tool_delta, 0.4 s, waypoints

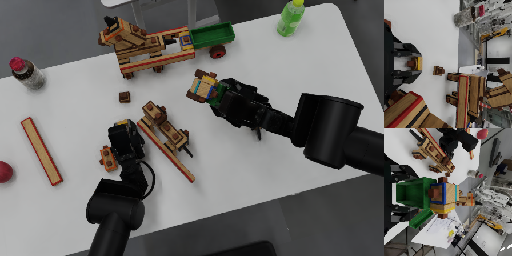R 69 821 320, -59 59 55, 38 -40 83, 52. L -202 1024 300, -26 50 83, 95 0 31, 31. Camera 1045, 0 96 28, 100 0 0

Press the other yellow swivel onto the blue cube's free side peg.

R500500500500500500459 L519500489500500500469
